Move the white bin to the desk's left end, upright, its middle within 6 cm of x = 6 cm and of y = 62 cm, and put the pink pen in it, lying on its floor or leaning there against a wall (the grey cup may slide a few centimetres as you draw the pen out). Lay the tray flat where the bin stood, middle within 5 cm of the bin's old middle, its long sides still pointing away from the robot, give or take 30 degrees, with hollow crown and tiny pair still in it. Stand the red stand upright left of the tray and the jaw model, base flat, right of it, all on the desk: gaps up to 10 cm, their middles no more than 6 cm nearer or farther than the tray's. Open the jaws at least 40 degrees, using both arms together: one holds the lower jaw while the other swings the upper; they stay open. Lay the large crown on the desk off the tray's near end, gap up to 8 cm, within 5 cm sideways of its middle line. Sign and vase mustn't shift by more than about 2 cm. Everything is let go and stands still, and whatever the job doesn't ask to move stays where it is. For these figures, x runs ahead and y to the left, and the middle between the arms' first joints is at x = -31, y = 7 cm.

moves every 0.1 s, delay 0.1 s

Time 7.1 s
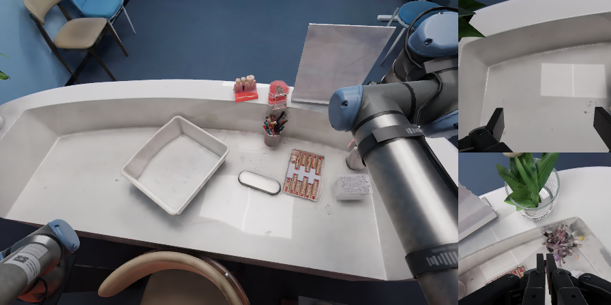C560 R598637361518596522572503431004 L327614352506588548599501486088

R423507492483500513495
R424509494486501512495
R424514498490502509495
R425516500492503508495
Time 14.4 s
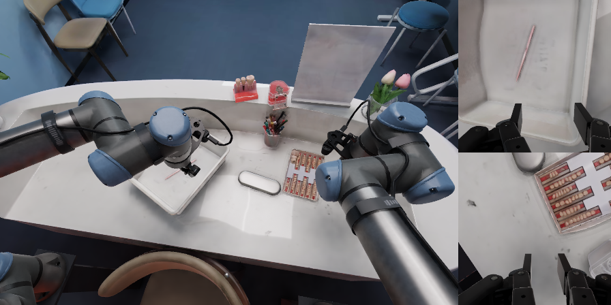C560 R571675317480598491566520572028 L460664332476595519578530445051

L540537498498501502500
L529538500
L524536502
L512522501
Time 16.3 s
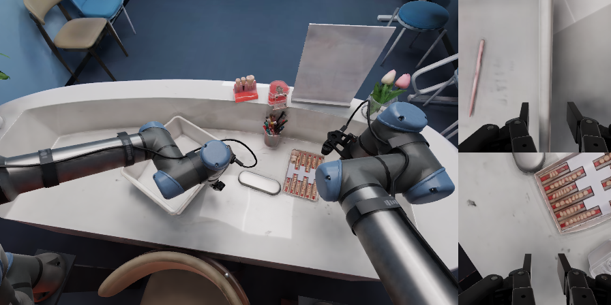C560 R571675317480598491566520572028 L468699335475595518577531444040

L499501502500500500461
L499501501500500500477
L499500501500500500489
L499500501500500500489
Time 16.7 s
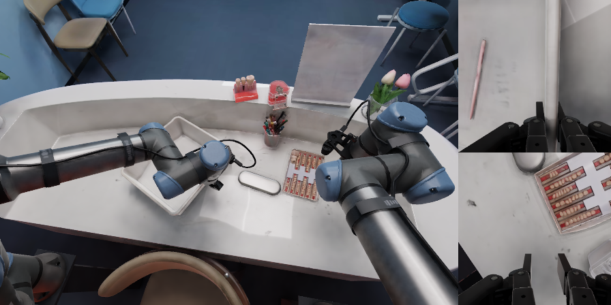C560 R571675317480598491566520572028 L468699335475595518577531444012

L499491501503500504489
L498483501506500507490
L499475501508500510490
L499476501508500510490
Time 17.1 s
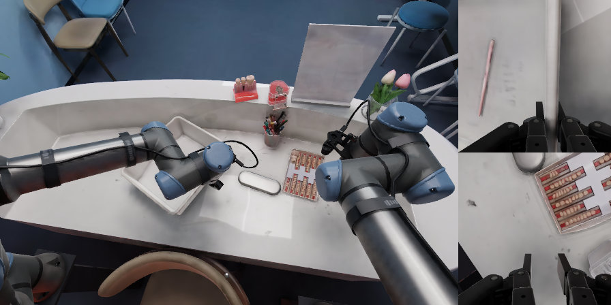C560 R571675317480598491566520572028 L467695335468592523574539446013

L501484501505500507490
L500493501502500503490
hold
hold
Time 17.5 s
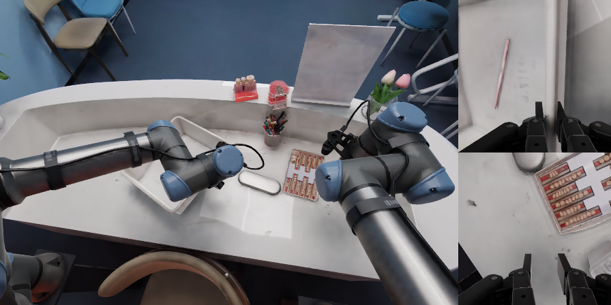C560 R571675317480598491566520572028 L467691336463589526572545447013

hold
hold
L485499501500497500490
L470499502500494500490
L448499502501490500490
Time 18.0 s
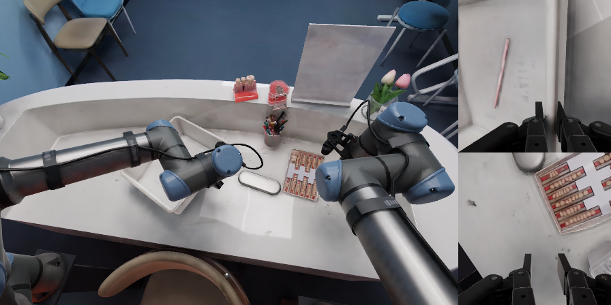C560 R571675317480598491566520572028 L463691336462589525573546449013

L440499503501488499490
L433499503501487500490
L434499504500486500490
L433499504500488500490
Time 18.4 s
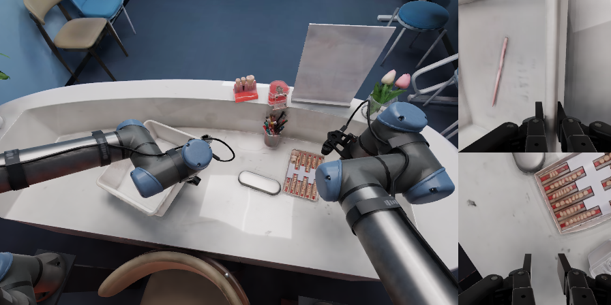C560 R571675317480598491566520572028 L440691337458589519580546462013

L433499505500489499490
L433499506500490499490
L434499506500489500490
L434499507500489500490
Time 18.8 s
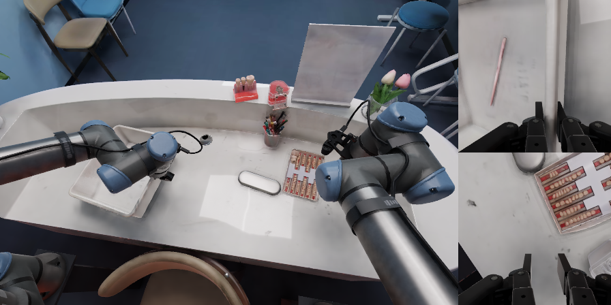C560 R571675317480598491566520572028 L415691339457589513585545474013

L434500507500490500490
L434500507501493500490
L436501507501495500490
L438501507501497500490
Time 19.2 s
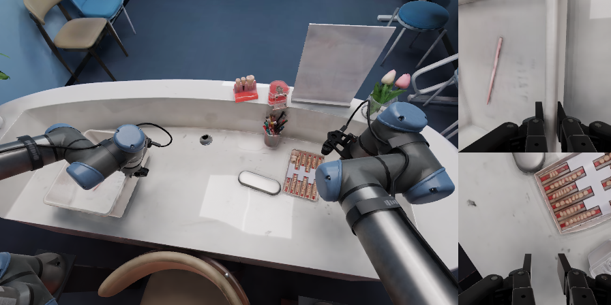C560 R571675317480598491566520572028 L391691341456589509587545482013

L438501507500497499490
R495511502504495496500 L438501506
R489522503509490492500 L438502507500498499490
R482536504515485487500 L447505506
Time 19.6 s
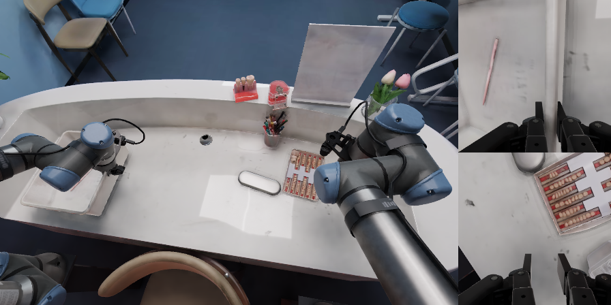C560 R569678318485599495563514577028 L369692344457590507589544485013

R480540505518483486500 L454507505500498499490
R478544505519482484500 L473511502499499496490
R478543506519481484500 L484513501499499492490
R480538505517484486500 L497515500498500489490
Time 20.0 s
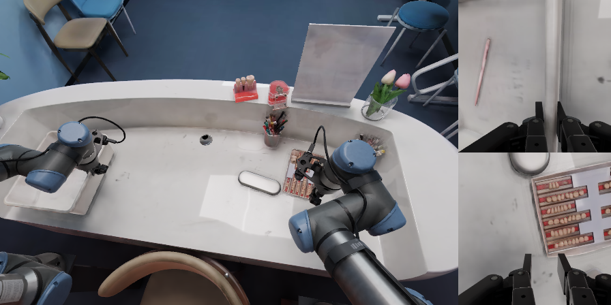C560 R561694320503599517544484589028 L357695345461592506591539486013

R483533505515486488500 L498515500499500490490
R490519502508492493500 L500510500499500494490
R496508501503496497500 L500505499
L500502497499500500528
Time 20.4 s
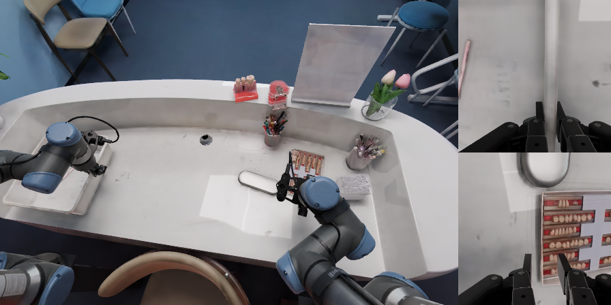C560 R557702321510595530530469590028 L356698345469595505594531486013

R500500500 L500500500500500500528
L500500500500500500528
L500499500500500500519
L500499500500500500506
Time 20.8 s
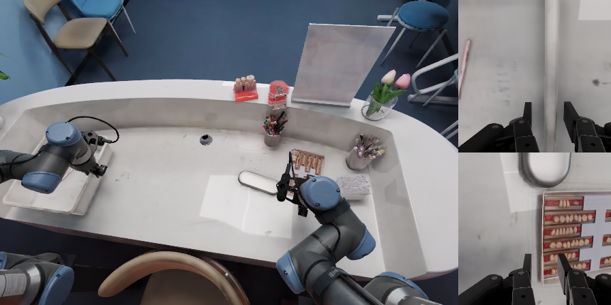C560 R557702321509595530530469590028 L356698345469595505594531486040

hold
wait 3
L504487499
L509473498
L513457497502503497500
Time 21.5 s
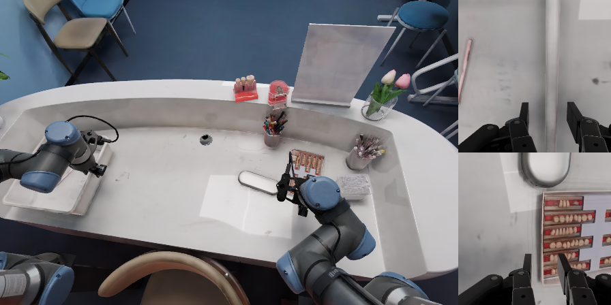C560 R557702321509595530530469590028 L357694345469595505594531486041

L513452495504507495500
R501509503500500500493 L511455495509515488512
R502518507500500500493 L508462495513521484512
R503523508500500499489 L505467494516525480521
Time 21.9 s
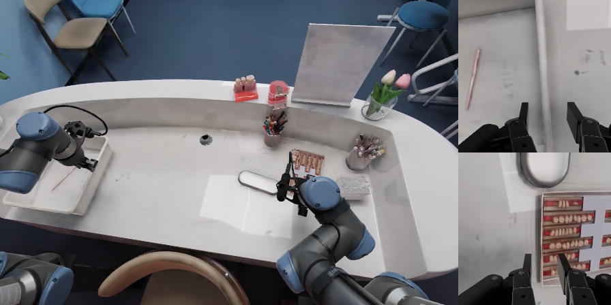C560 R557705322509595530530468590021 L361678343483597518594521473052

R502519506500500499495 L504467493516526480510
R501514504 L504467493515525480517
R501511503 L504468494515525481509
R501510503 L504471494514523482515
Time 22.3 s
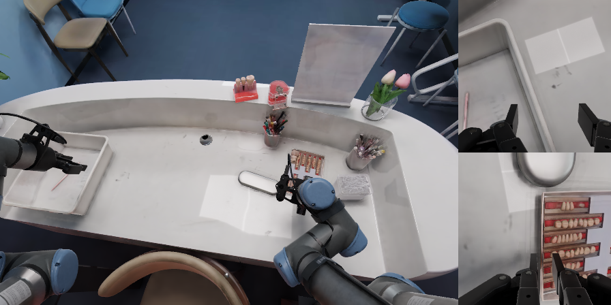C560 R557711324510595531530468590017 L363665341517591537584506447070

R501510503 L503473494513521483508
R501510503 L503475494511518485513
R501510502 L503476495511517486507
R501506501 L503478496510515488510
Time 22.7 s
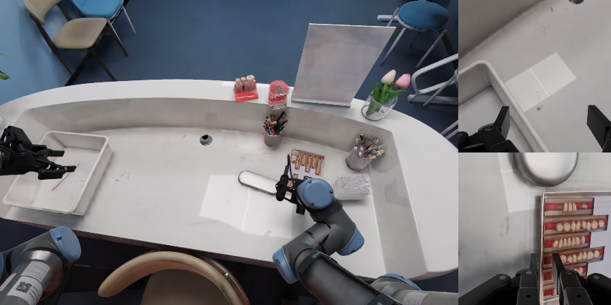C560 R558714325510595531530468590017 L364656339545579542569500427083

R500503500 L502481497509514489505
R500500500499500500483 L501489498505508494505
R499500500499500500483 L500495500503504498500
R499500500500500500484
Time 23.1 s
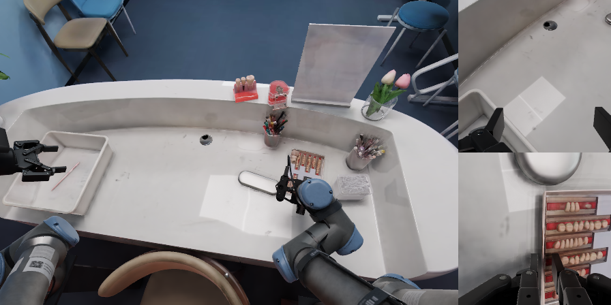C560 R558715325510595530530469590003 L364651338557571542560500420088

hold
hold
hold
R501494500
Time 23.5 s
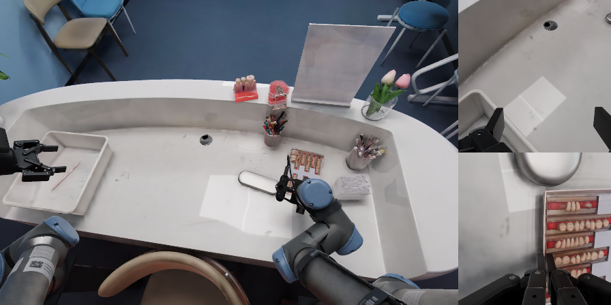C560 R558715325510595530529468590003 L364651338557571542559501419088

R502489499
R502479497
R502475494
R499468488
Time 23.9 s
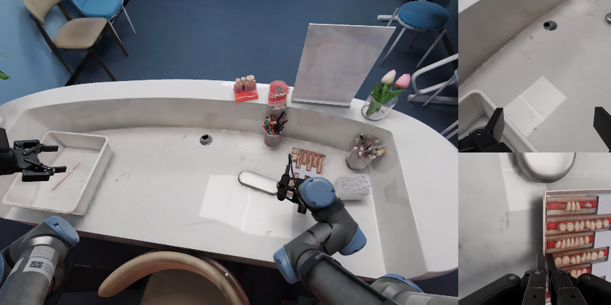C560 R559709324511595530529468590003 L364651338557571542559501419088

R497466483
R495468479
R494472479
R495485486
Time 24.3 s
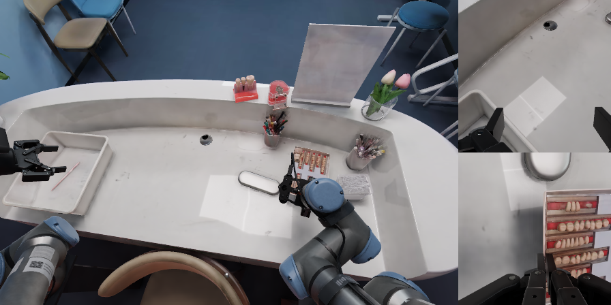C560 R557697317510595530530468590003 L364651338557571542559501419088

R498494494
hold
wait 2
R488500502
R476500503500499500497
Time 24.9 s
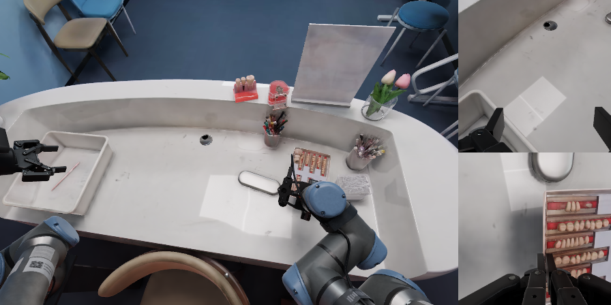C560 R556696315510595530530468590003 L364651338557571542559501419088

R456499504500498500497
R446499505500497500497
R436499506500496500497
R434500507500496500497
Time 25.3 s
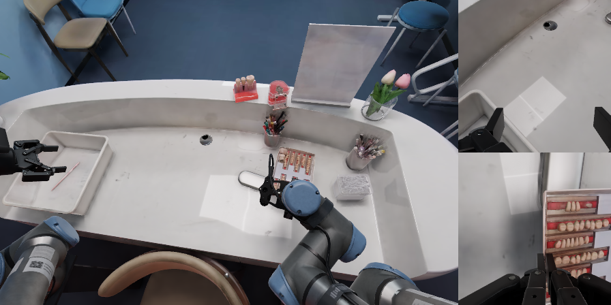C560 R538696317509595530526468591003 L364651338557571542559501419088

R432499507500496500497
R432499507500496500497
R432499506500496500497
R433500506500496500497
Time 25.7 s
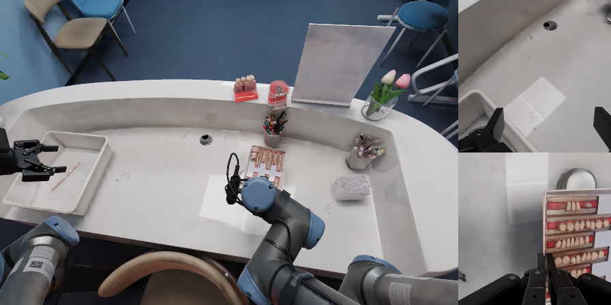C560 R513695319508595531522468592003 L364651338557571542559501419088

R432500506500496500497
R432501506500496500497
R432503506500496500497
R433504506500496500497
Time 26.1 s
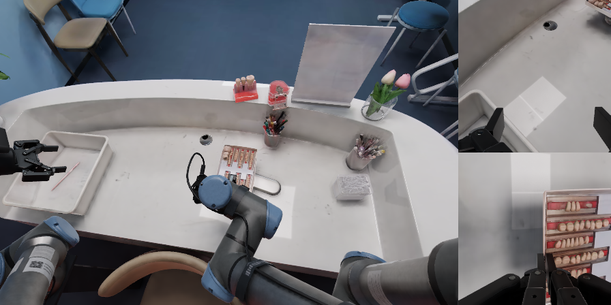C560 R488696322506595531517468593003 L364651338557571542559501419088

R433507507
R433509506
R433512506
R434514506
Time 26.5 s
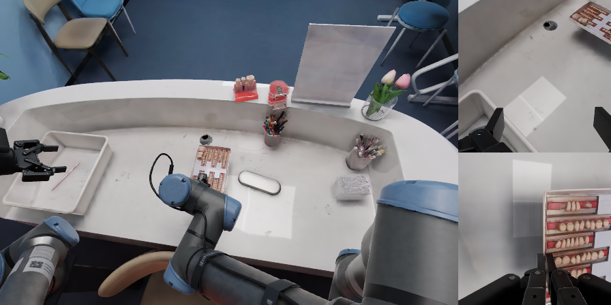C560 R464699324505595531515468594003 L364651338557571542559501419088

R436516506
R438516505
R449515504
R458514504
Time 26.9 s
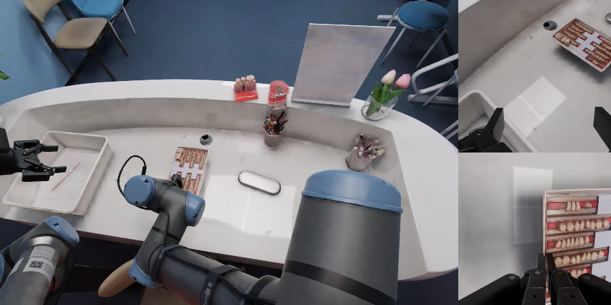C560 R441704326505595531515468594003 L364651338557571542559501419088

R475515502
R483517501
R494517500
R496515500
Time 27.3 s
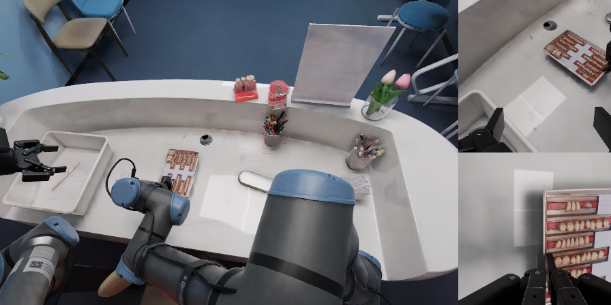C560 R434710327505595531515468594003 L364651338557571542559501419088

R499511500
R500511499
R500506500
R500503500
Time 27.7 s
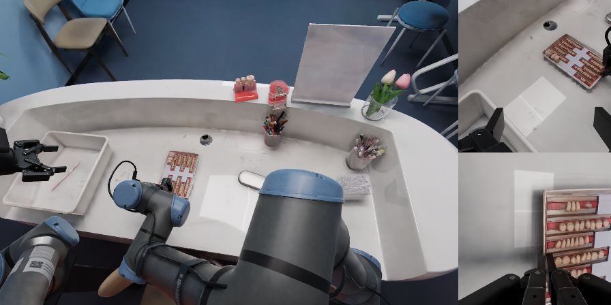C560 R434714327505595531515468594003 L364651338557571542559501419088

R500501500500500500514
R500501500500500500514
R500500500500500500514
hold
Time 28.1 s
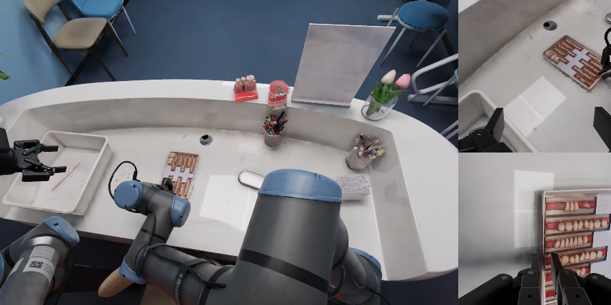C560 R434714327505595531515468594017 L364651338557571542559501419088

hold
hold
R500491499495505503500
R500481499490510506500
R498476509487520510500
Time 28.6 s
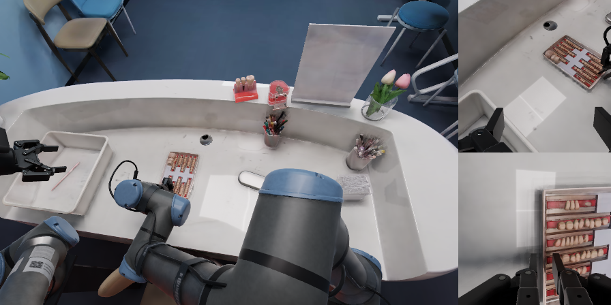C560 R434712326504597526521474594017 L364651338557571542559501419088

R497478519488526511500
R496487531491532511507
R496494536492533509507
R496498541493535508510
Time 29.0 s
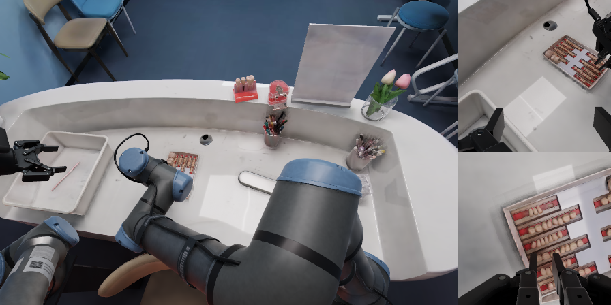C560 R433706336498599513556491582024 L364651338557571542559501419088

R496497541492535508500
R496498541493536509508
R496498541493535509505
R496498541493535509508
